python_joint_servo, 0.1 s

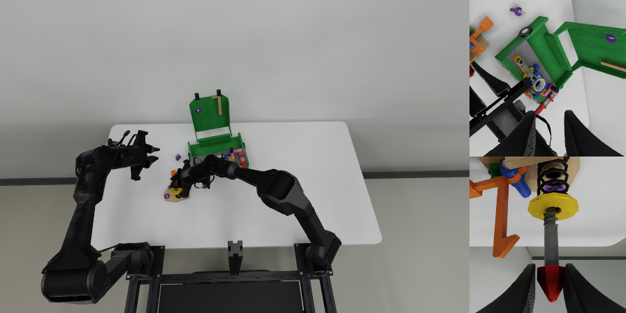R joints 54 130 -95 62 32 96, 259 212 124, -2 77 -64, -100 -2 1, 21. L joints 2 62 -62 -24 61 -61, 278 239 317, 54 -34 -77, 74 -24 63, 19. Camera -126 -9 991, 50 -1 -87, -2 -100 1
right.servo_j([0.936, 2.270, -1.658, 1.082, 0.562, 1.672])
right.gripper.move(0.021)
left.servo_j([0.028, 1.088, -1.079, -0.422, 1.058, -1.057])
left.gripper.move(0.019)

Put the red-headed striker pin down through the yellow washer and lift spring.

right.servo_j([0.941, 2.291, -1.650, 1.098, 0.552, 1.654])
right.gripper.move(0.000)
